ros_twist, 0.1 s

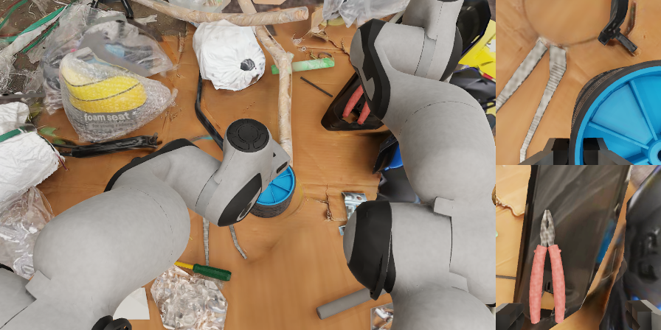R 755 -467 157, 4 -4 -100, -54 -84 1, 77. L 520 -110 90, -1 0 -100, 59 -81 0, 10. Camera 200 -88 973, 41 -3 -91, -7 -100 0

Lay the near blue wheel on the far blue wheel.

right_twist: {linear: {x: 0.000, y: 0.000, z: 0.000}, angular: {x: 0.00, y: 0.00, z: 0.00}}
right_gripper: {position: 0.078}
left_twist: {linear: {x: -0.001, y: 0.001, z: -0.012}, angular: {x: 0.02, y: -0.05, z: 0.00}}
left_gripper: {position: 0.025}
